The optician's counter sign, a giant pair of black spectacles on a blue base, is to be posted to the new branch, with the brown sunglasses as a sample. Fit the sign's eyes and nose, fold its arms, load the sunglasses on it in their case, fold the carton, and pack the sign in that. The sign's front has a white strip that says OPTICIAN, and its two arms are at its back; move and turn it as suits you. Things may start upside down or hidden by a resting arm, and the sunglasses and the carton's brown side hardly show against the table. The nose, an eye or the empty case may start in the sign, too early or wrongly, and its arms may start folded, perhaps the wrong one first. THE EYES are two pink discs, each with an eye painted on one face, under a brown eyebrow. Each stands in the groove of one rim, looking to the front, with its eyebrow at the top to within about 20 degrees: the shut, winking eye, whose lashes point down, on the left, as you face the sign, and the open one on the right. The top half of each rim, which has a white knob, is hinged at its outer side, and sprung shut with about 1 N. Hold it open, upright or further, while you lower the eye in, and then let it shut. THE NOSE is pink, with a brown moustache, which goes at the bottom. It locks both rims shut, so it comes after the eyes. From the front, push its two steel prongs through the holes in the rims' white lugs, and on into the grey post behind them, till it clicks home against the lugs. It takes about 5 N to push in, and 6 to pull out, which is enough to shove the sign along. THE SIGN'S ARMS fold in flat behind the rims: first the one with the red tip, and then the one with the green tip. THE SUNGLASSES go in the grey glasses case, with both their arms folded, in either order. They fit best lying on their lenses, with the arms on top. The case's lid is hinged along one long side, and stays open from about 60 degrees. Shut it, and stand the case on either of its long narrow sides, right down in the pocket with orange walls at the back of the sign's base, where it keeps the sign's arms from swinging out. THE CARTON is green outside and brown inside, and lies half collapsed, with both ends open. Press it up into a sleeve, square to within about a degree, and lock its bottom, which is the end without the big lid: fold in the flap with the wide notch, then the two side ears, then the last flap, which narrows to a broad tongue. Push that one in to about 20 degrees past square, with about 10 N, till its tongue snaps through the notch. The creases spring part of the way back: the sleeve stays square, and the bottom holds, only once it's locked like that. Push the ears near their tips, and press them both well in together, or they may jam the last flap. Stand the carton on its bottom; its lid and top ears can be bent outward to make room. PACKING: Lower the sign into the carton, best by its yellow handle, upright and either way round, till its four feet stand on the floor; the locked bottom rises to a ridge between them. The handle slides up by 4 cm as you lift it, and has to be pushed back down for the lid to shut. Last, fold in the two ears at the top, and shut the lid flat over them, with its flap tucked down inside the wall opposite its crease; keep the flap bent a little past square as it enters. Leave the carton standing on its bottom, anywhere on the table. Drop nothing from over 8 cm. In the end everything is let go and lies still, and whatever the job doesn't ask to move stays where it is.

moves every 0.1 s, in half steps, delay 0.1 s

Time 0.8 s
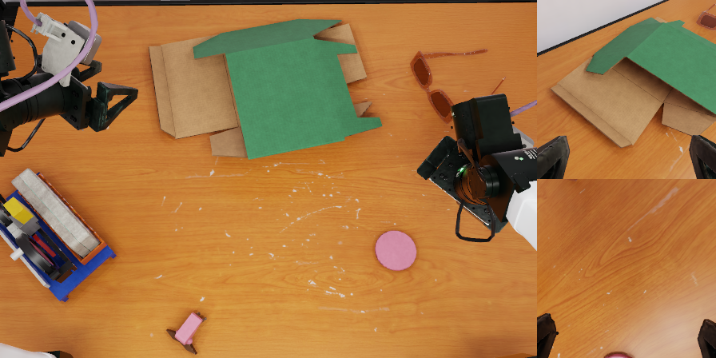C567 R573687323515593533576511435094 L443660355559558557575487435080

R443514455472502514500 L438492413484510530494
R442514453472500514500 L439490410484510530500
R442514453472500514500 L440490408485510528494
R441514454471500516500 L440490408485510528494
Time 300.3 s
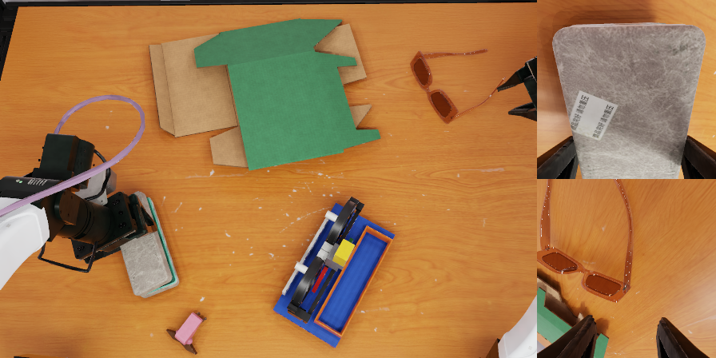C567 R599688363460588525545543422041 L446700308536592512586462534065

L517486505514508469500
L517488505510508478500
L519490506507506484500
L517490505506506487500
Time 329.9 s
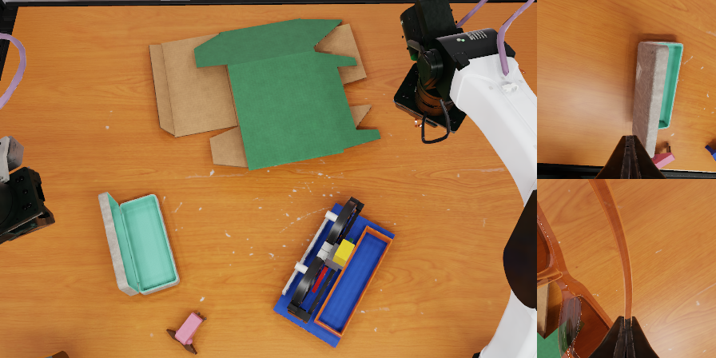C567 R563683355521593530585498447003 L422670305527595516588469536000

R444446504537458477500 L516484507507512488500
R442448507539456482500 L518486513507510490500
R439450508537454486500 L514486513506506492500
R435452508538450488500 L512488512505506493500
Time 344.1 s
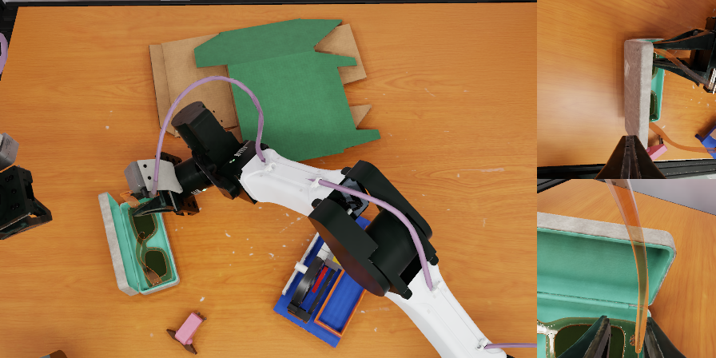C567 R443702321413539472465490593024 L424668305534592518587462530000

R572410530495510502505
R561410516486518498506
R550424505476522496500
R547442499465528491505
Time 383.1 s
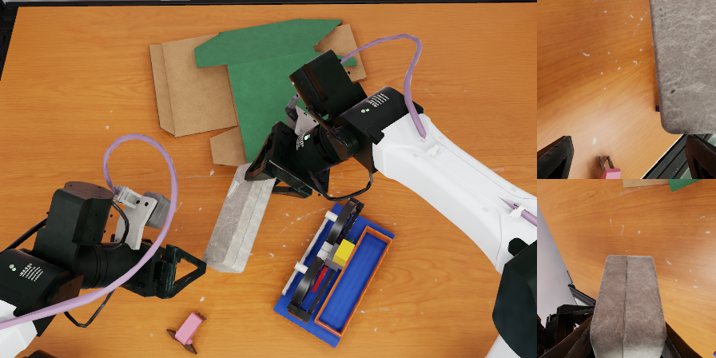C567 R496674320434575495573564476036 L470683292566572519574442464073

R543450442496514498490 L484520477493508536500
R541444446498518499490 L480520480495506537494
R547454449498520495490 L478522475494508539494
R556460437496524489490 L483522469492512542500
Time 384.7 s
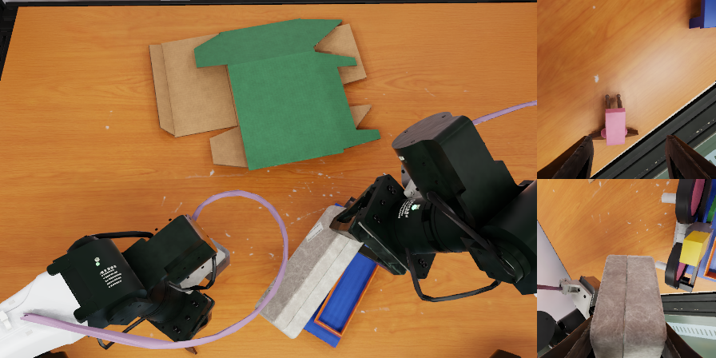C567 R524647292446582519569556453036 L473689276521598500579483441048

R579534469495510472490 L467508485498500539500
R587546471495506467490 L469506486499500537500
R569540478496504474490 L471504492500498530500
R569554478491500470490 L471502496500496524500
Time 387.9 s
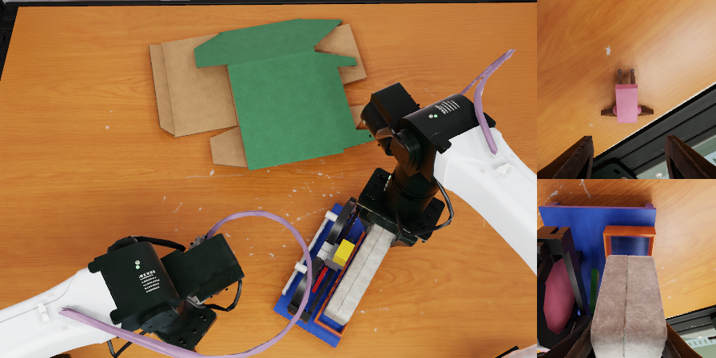C567 R540682302487597482585502447036 L469690273502600499579498439048

R506498487494496499490
R506498487494498499490
R505500489495500498490
R503500493
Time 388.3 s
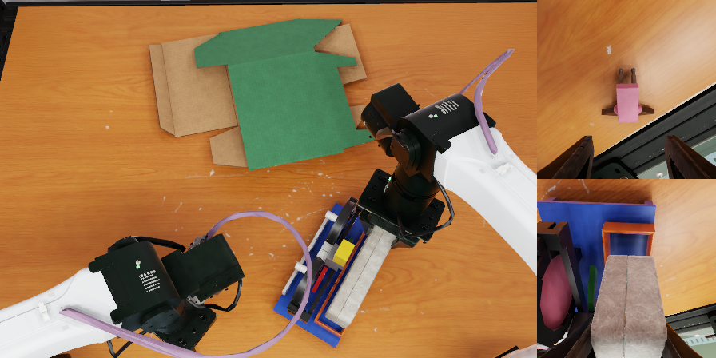C567 R540682301487597481586501449036 L469691273501600499579499439048

R503500493
R503500493
R505500493
R505500493
R505500493
R503500493
R503500493
R502500495
R504500495
R503500497
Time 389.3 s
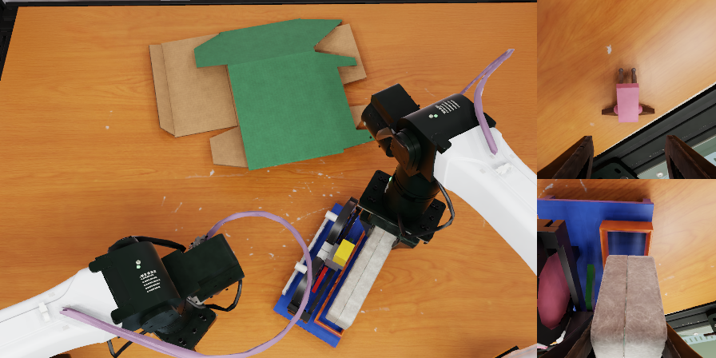C567 R540682301487597480586501449036 L469691273501600499579499439048

R502500496
R502500496
R502502496
R504502495
R504502495
R502506496 L500512500500500500495
R501512498 L502524501500498500495
R498522499 L499546502500498500494
R496530500 L497566501
R496530500 L497558501
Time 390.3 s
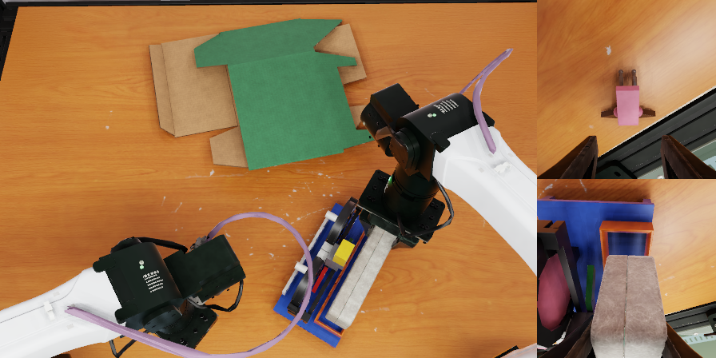C567 R540682301487597480586501449036 L469692273501600499579499439042

R498532499 L505552504
R501532494 L508546506502498495500
R501530494 L505542504
R501534492 L501540503
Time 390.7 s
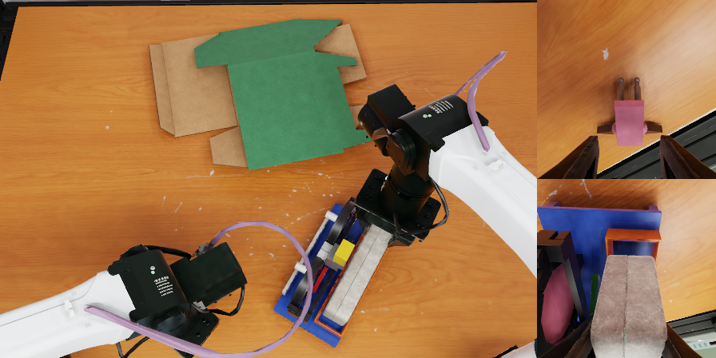C567 R539685302487597480586501449036 L468700272499600498579499439041

R501538492 L503534503
R502534490 L503528503
R502534490 L500522500
R501532492 L500516500
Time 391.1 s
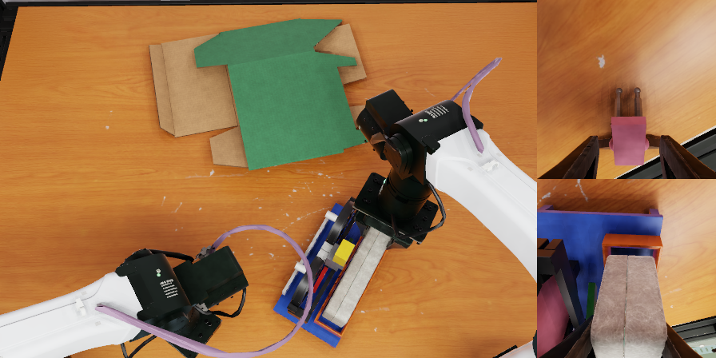C567 R539687302487597480586501449036 L469704273500600498579499439041

R501534492 L496512498
R501534492 L495512498
R501534492 L493512497
R501534492 L493512497
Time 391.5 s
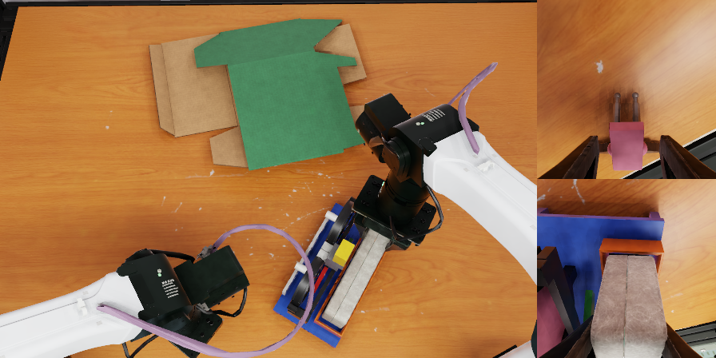C567 R539690302487597480586501449036 L469704273501600499579499439041

R501530492 L493512497
R503524493 L493512497
R503520493 L493512497
R503518493 L495510498
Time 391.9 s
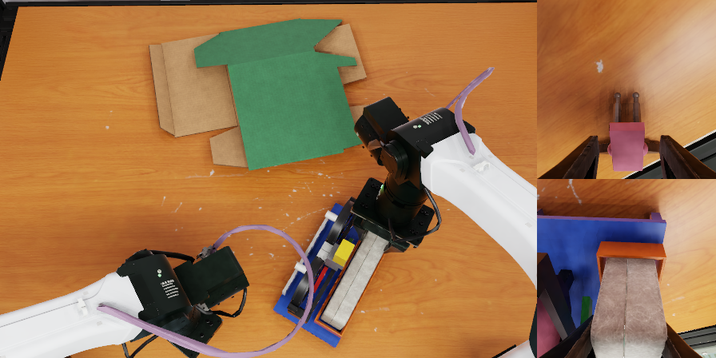C567 R539691302487597479586501449036 L469704273500600499579499439041

R503518493 L498506499
R503516493
R503516493
R503516493
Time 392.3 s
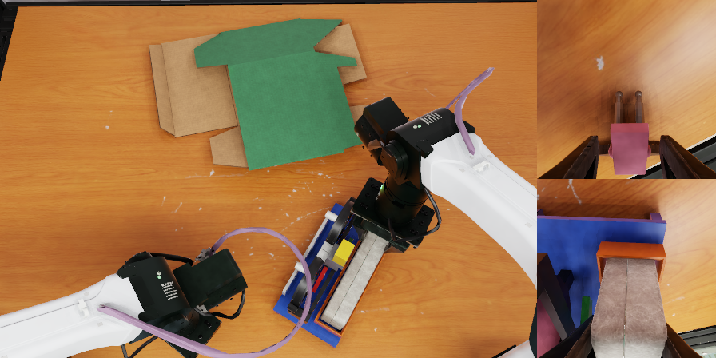C567 R539692302487597479586501449036 L468705273500600499579499439041

R503516493
R503516493
R503514493
R505512493
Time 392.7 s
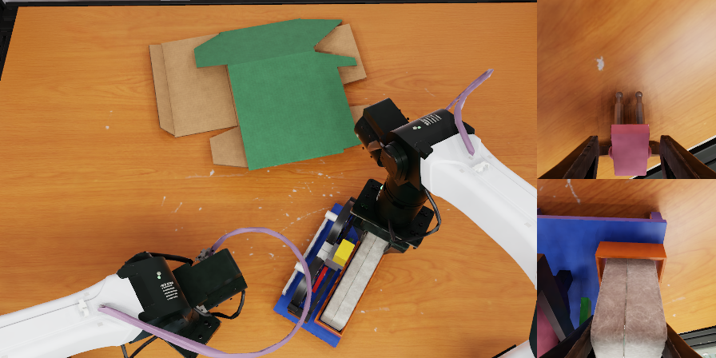C567 R539692302486597479586501448036 L468705273500600499579499439041

R503510497
R503510497
R505510498
R505510498
R505510498
R505510498
R505510498
R505508498
R504508500
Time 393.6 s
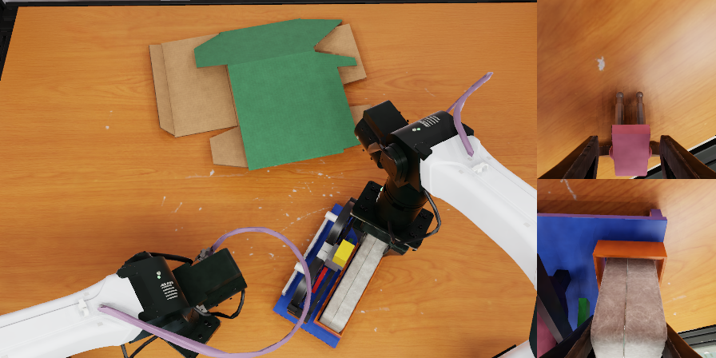C567 R539693301486596478585501448036 L468705273500600499580499439041

R504506500
R504506500
R504508500
R504506500
R504506500
R504506500
R504508500
R504506500
R504506500501498498514 L500500500500500500492
R504506500501498498509 L500500500500500500492
R504506500502498496508 L500500500500500500484
L500500500500500500484
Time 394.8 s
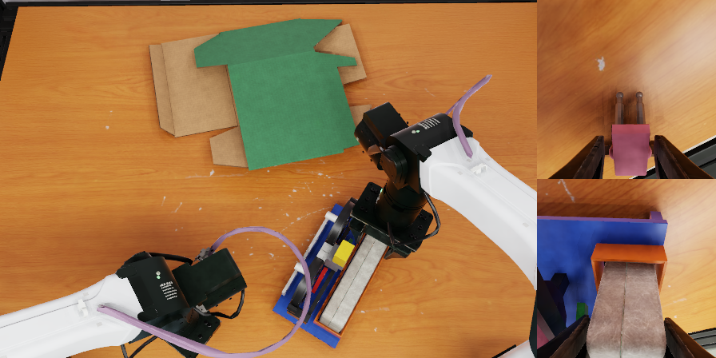C567 R539694301486597478585501448045 L468705273500600499580499439031

R501496503 L500500500500500500484
L500500500500500500487
R502496501 L500500500500500500487
R502496501 L500500500500500500492
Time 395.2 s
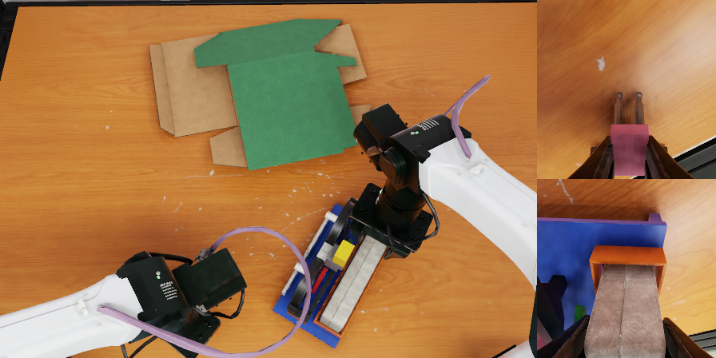C567 R539694301486597478586500448044 L468705273500600499580499439019

R502496501 L500500500500500500492
R502496501 L500500500500500500492
R502496501
R500496500
R499496502
R499496502
R499496502
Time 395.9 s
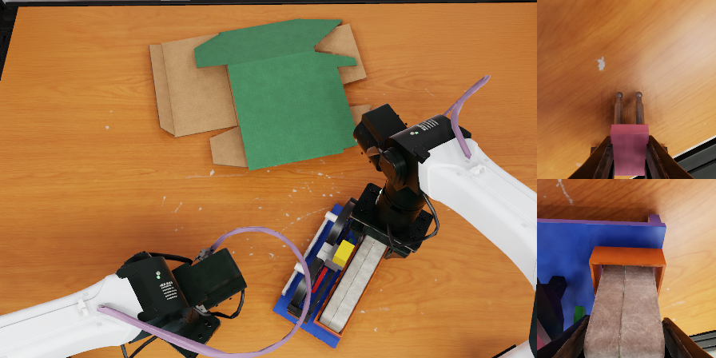C567 R539694301487597479586500448044 L468705273500600499580499439019

R499496502
R499496502
R499496502
R499496502
R499496502
R499496502
R499496502
R499482502 L500484500
R500468500 L500470500
R512436492 L502446501501502498490
R526412481 L507424505502506496490
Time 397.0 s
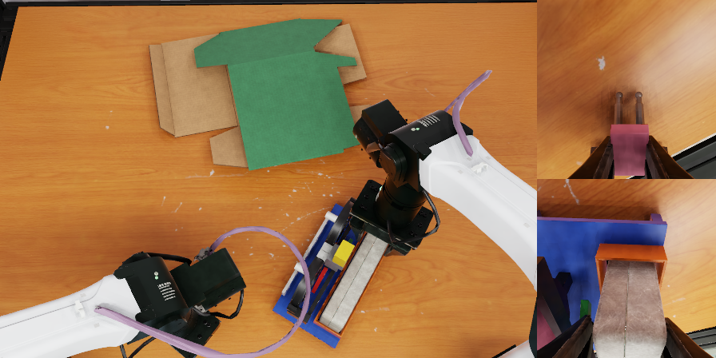C567 R539692302487597479586500448044 L468705273501600499580499439019

R532400473507492503500 L517428516503516488490
R533396469517484505500 L519444521503524484490
R526404472527474508500 L523468528504536480490
R514414478535468509500 L530478531505546474490
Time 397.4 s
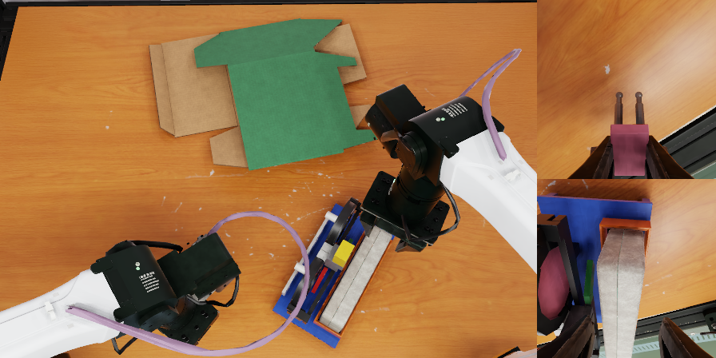C567 R541678300486598483587504451044 L470696276507600501578495437020

R505428485540464509500 L544480535507552468490
R499436488542460510500 L554478541511554461490
R494450493543458510500 L558480541512556459490
R493460497543458510500 L561482540512558457490
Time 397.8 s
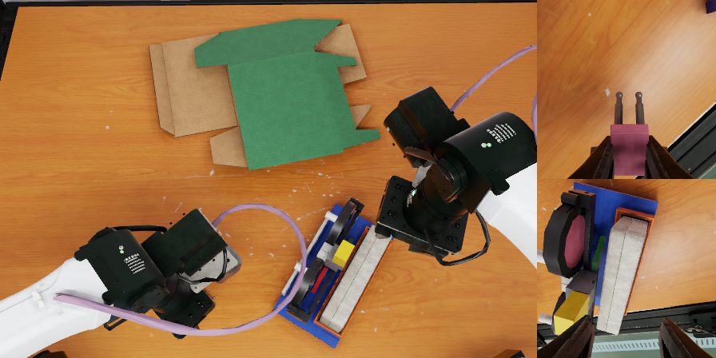C567 R542669297484599496592514464044 L472694280517599500567489427020

R491478500546456509500 L559482539512560457490
R488496501546454509500 L560486537512560457490
R488508503545454507504 L560488537512560459490
R483508508546454509500 L563488536512560457490
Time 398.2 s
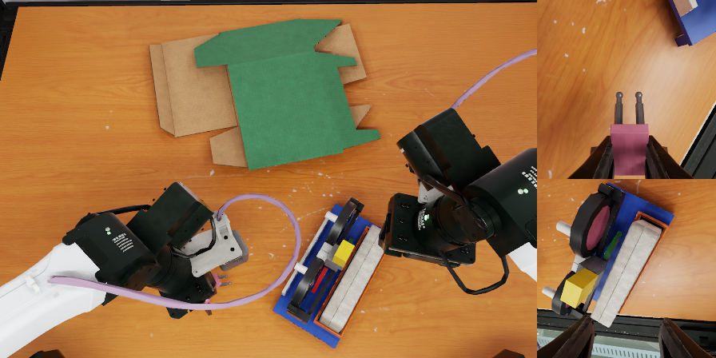C567 R542664293478597511597523489045 L478693286536593498546481413020

R479506513550454511500 L564484537513560456490
R479506513550454511500 L565476540514560454490
R476504514552454512500 L568470543516558450490
R476502515552454512500 L568468543516558448490
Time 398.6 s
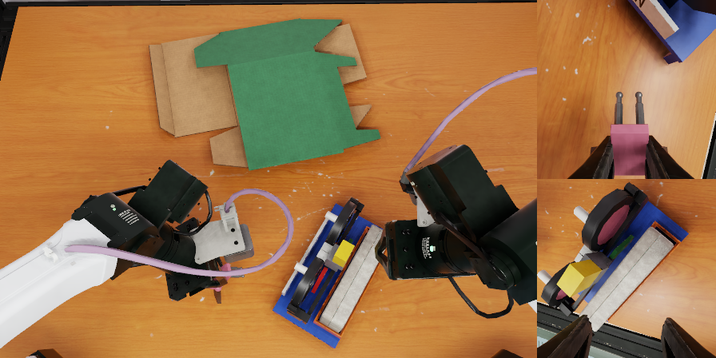C567 R541666292472594521596526510047 L482694290546588491526477406020

R476502515553452513500 L567468541516558448490
R474498515553452513500 L564468539516558450490
R472496514553452513500 L564468539516558450490
R468494512553452515500 L560468537516558448490
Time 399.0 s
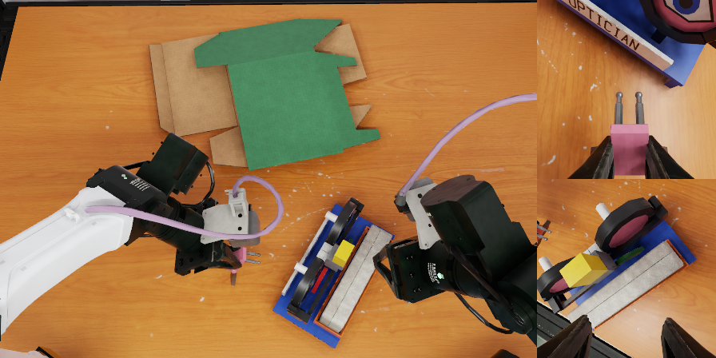C567 R540668291463586534590525536047 L489693297560578482499478402020

R467496510553450515500 L556470531514556449490
R465494509550450516500 L550470524510554452490
R469490510542460514500 L540472513506542461490
R470486513538464513500 L534472508505538463490
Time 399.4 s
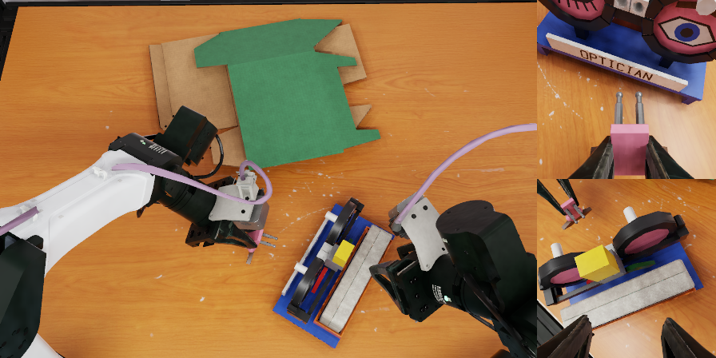C567 R538670289452578540579519558047 L495691305568568472474487404020

R475488513535470511500 L530474502504534467490
R477490512532472512500 L528476506501532468490
R481490509532474512500 L526480505500528471490
R479490508536470514500 L523480503499526473490
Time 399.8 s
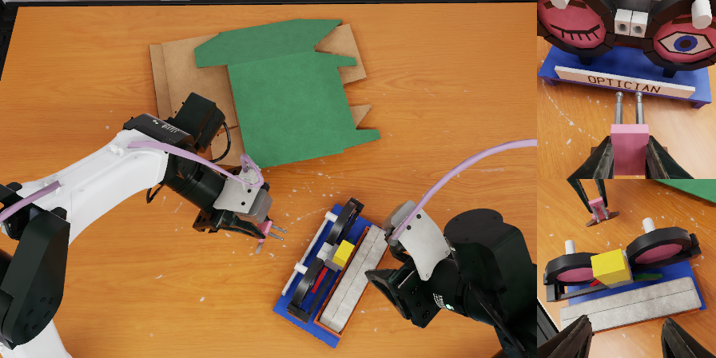C567 R536670289445573541571514569047 L499690307571561465460494409020

R476492505540466513500 L522480501498524475490
R476492505536466514500 L521480503497520477490
R476488505536468514500 L516482498496516481490
R477486507534470513500 L511484494494510484490
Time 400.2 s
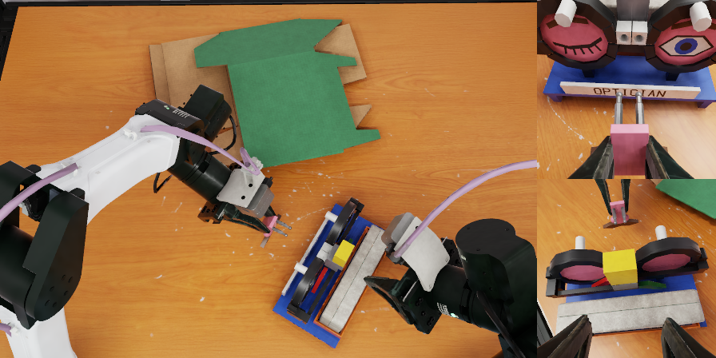C567 R536671288438566542562508578047 L501689309571557460451499413020

R479488508528476510500 L510484493493506486490
R482486507522482510500 L511484494492504488490
R483484508517488510500 L511486496494504489490
R487486510516492509500 L511486496494504489490
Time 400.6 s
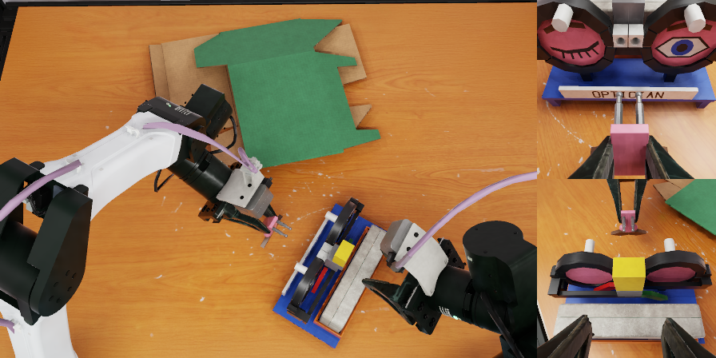C567 R534671288433562541555503584048 L501689309571556458450500414020

R489488510514492508500 L511486496494504489490
R489490510514494508500 L511486496494504489490
R490490509512494507500 L511486496494504489490
R490492509512494507500 L511486496494502489490
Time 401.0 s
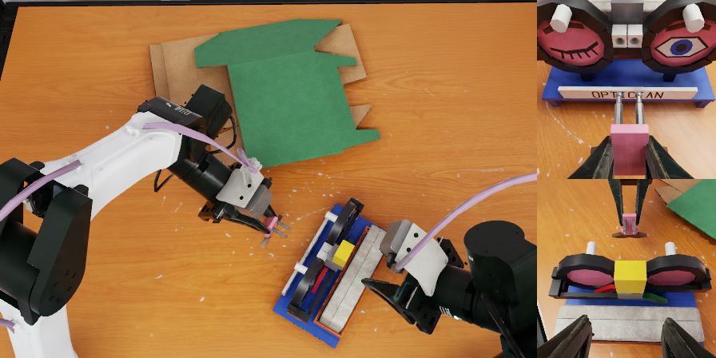C567 R534670288433561541554502584048 L501689309571556458449500414020

R490492509512494507500 L511486496492502488490
R490492509512494507500 L511486496491502490490
R490492509512494507500 L511486496491502490490
R490492509511496509500 L511488496493502490490
R490492509511496509500 L511488496493502490490
R490492509509496509500 L510488498493502490490
R490490509509496509500 L511488496493502490490
R490490509509496509500 L510488498493502490490
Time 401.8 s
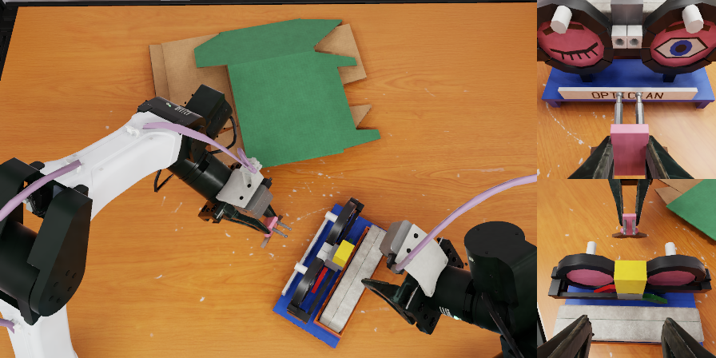C567 R534670288433561542553501585048 L501689309571556458449500414020

R490490509509496509500 L510488498493502490490
R490490509509496509500 L510488498493502490490
R490490509509496509500 L511488496493502490490
R490490509509496509500 L511488496493502490490
R490492509510496507500 L510488498493502490490
R492492508508496506500 L510490498495502491490
R495492507507498503500 L507490499495502491490
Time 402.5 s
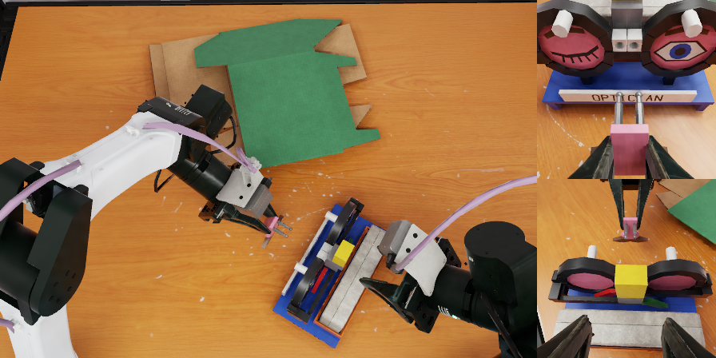C567 R533670288431559542553501585048 L501688308572555458449500414020

R496492505505498502500 L507492499494502493490
R498496504 L507492499494502493490
R499496502 L507492499494502493490
L509492500497502492490
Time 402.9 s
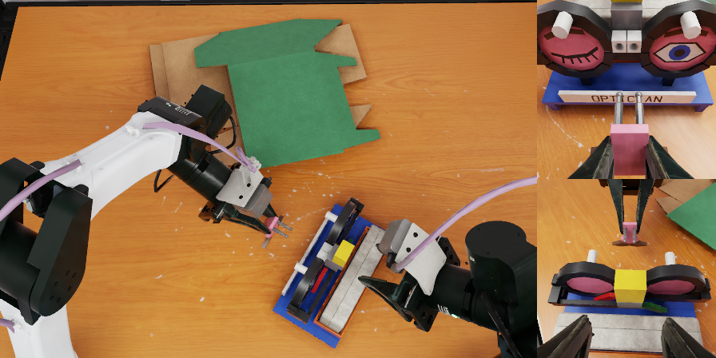C567 R533670289430558542552501585048 L501688308572555457449500414020

L509492500497502492490
L509492500497502492490
R493502506 L512492499497502492490
R487508510 L514494498497502492490
R475518517 L521494492497502492490
R468526523 L529496489497502492490
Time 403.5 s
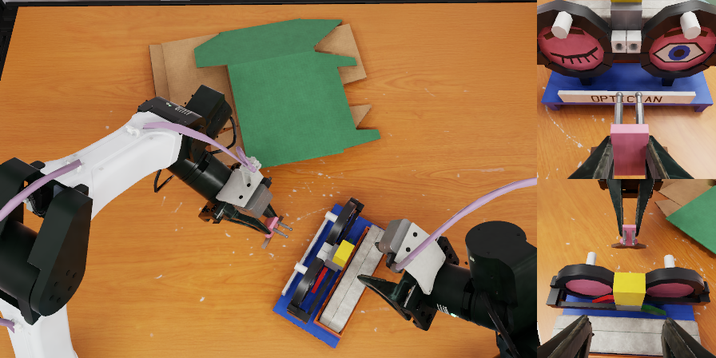C567 R532670289429557543552500586048 L501688308572554457449500414020

R473522521 L526496490496502494490
R478516525502508501500 L526496485494502493490
R481508524503510503500 L525496483493502495490
R481510524503508503500 L523496484493502495490
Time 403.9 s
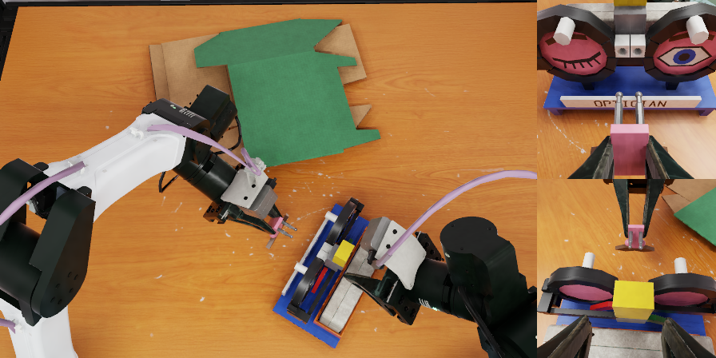C567 R529674291430559540550500587048 L503688308572555458449501414020

R482508521501508503500 L521498483493502495490
R485510520500508500500 L521498481493502495490
R484508517502506501500 L524498480493500495490
R486508516502506501500 L527498479493502495490
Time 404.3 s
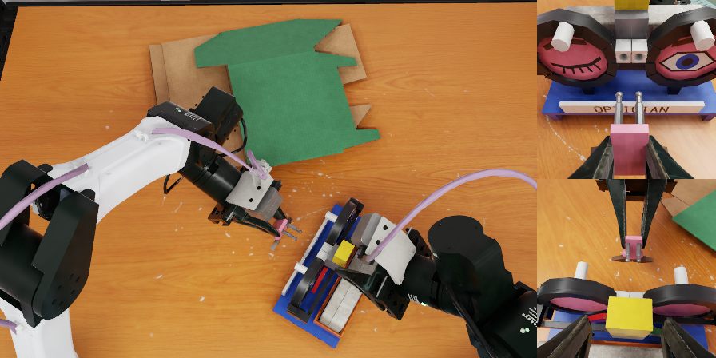C567 R526676293430557542551499586048 L505689307572554457449500414020

R492508514501506503500 L526496481494502493490
R495504511499506502500 L523492484496502494490
R497500507499506502500 L516492488494500493490
R498498505 L515490487494500493490
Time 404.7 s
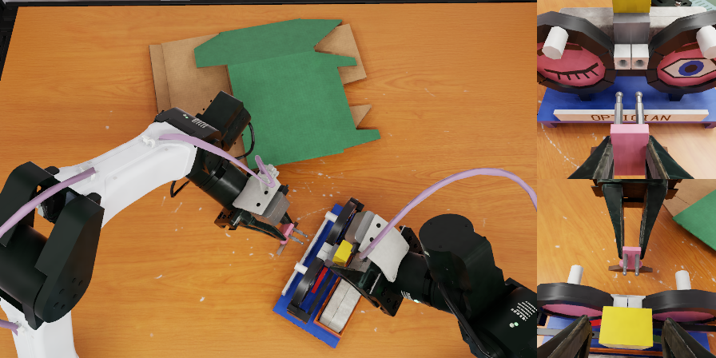C567 R525677294430557542551499586048 L507690306572554457449500414020

R498500504 L512490488496500494490
L512488488496502494490
L510486487496502494490
L510486487497502492490
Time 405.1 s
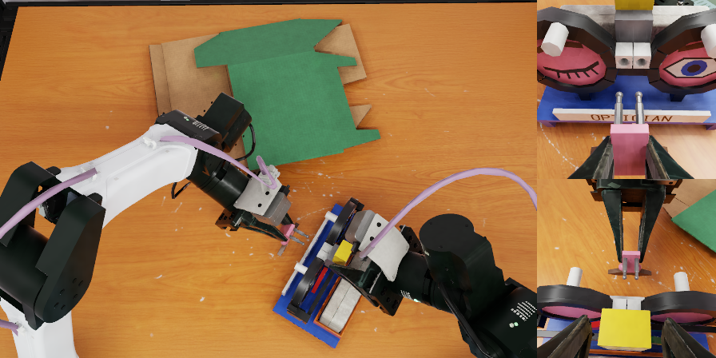C567 R525677295430557543551500586048 L507690306572554457449499414020

L510486487497502492490
L510486487497502492490
L511484490497504492490
L511482490497504492490
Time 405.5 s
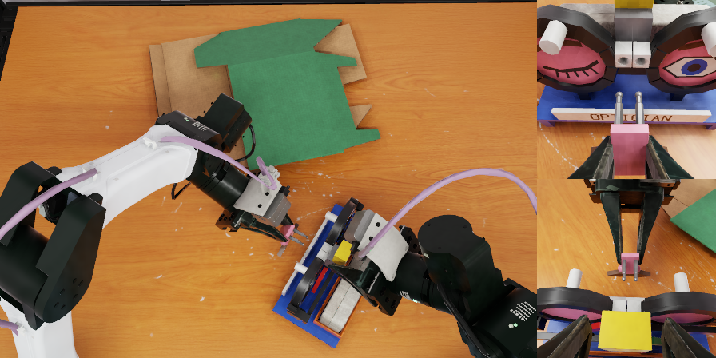C567 R524677295430557543553500585048 L507691306572554457450499414020

L509484489496502494490
L509486491498502495490
L508486492
L508486492
L508486492
L508486492
L508486492
L505488493
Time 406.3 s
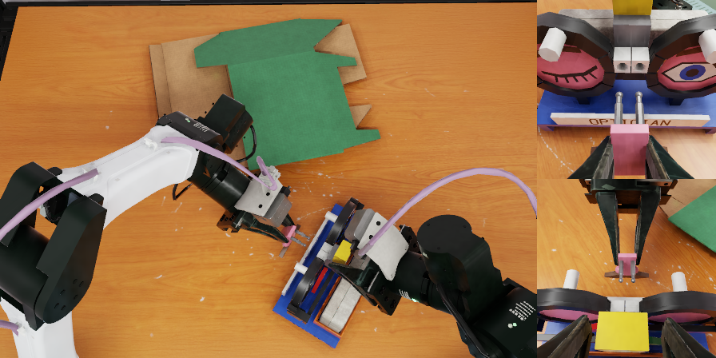C567 R524677295431557544553500584048 L508690305573553456449499414020

L503490497
L501492498
L500492500
L500492500
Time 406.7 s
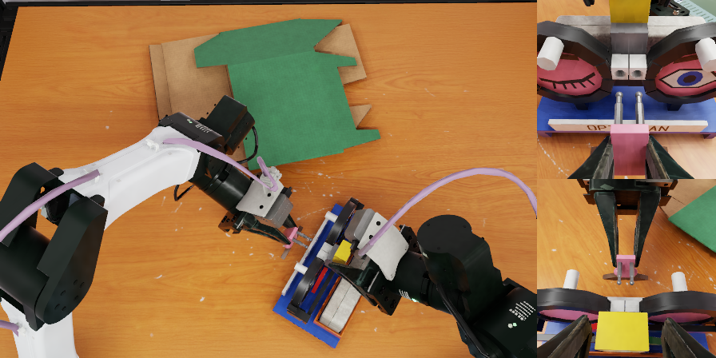C567 R524677295431557544553500584048 L509690304573552455449498414020

L500494500
L500494500
L500494500
L500494500
L500494500
L500494500
L500496500
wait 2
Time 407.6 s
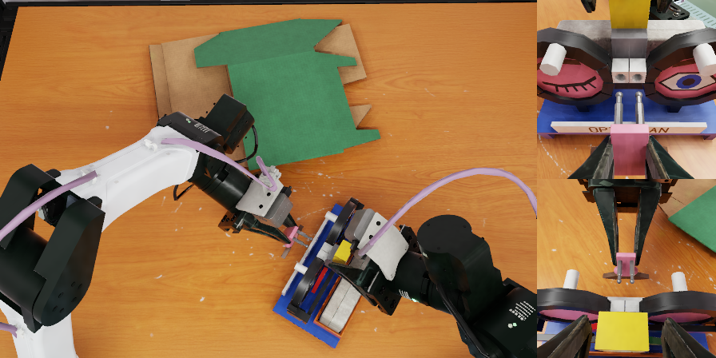C567 R524677295431557544553500584048 L509689304573551456449499414020

R500500500500500500492
R500500500500500500492
R500500500500500500484
R500500500500500500484
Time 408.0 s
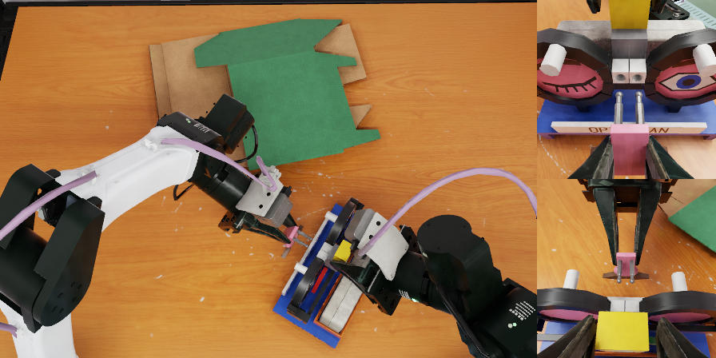C567 R524677295431557544553500584039 L509689304573551456449499414020

R500500500500500500484
R500500500500500500484
R501500503501502498484
R501500503501502498492
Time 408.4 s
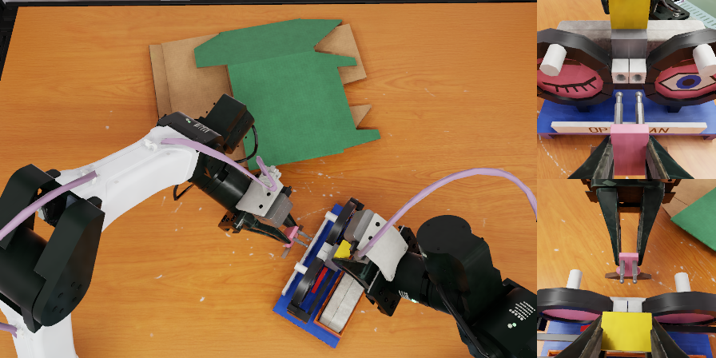C567 R524677295430557543553500585026 L509689304573551456449499414020

R501500503501502498492
R501500503501502498492
hold
hold
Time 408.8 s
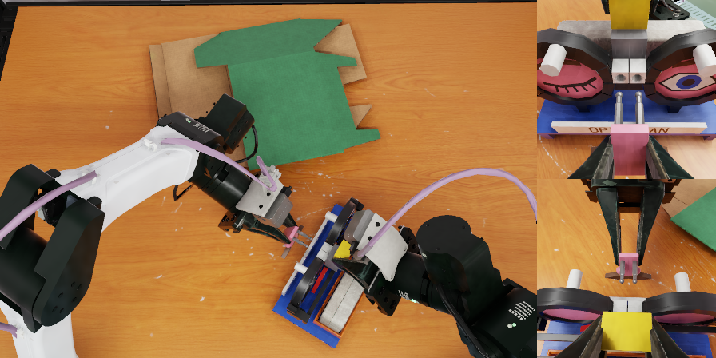C567 R524677295430557543553500585026 L509689304573551456449499414020

hold
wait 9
L503502499
L503502499
L508504497
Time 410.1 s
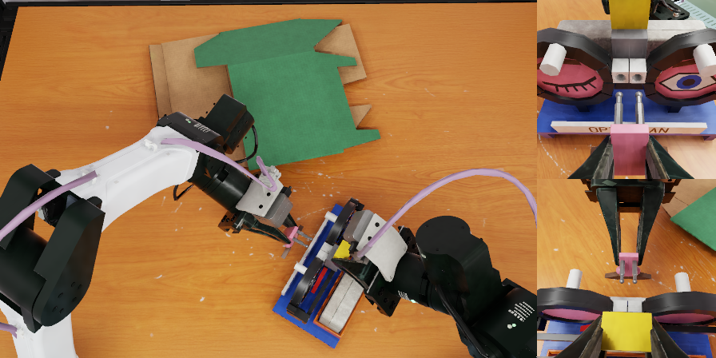C567 R524677295430557543553500585026 L509689304573551456449499414020

L511506494500502500490
L514508493
L514508493
L511508494
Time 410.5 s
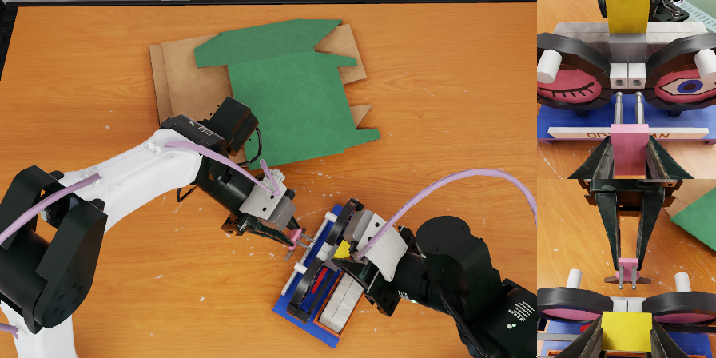C567 R524677295430557543553500585026 L510689303573551455448500415020

L511508494
L512506497
L512504497
L512502497
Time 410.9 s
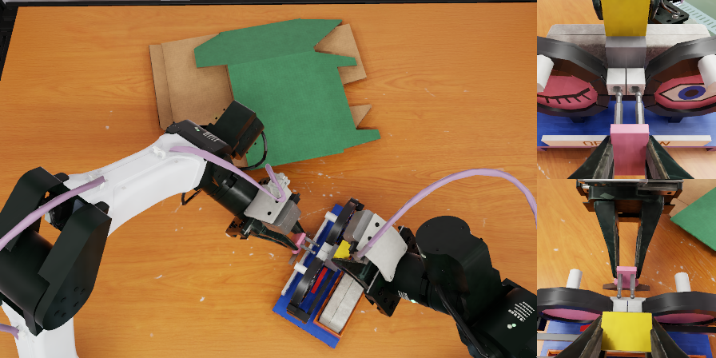C567 R524677295430557543553500585026 L511690302573551455448499415020

L512502497
L516500494
L518500493
L521498487
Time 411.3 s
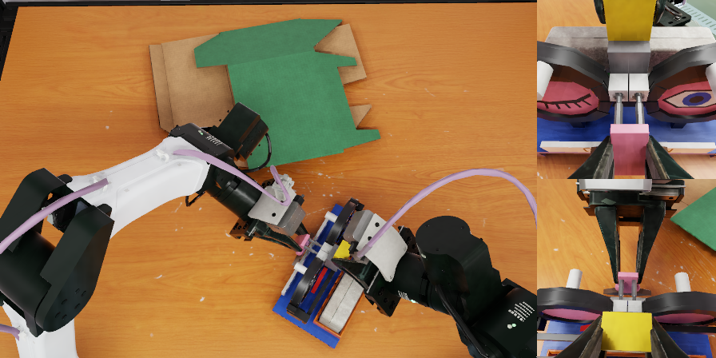C567 R524677295430557543553500585026 L513690302573551455448499415019

L523498488
L521498487
L521496487
L515496491
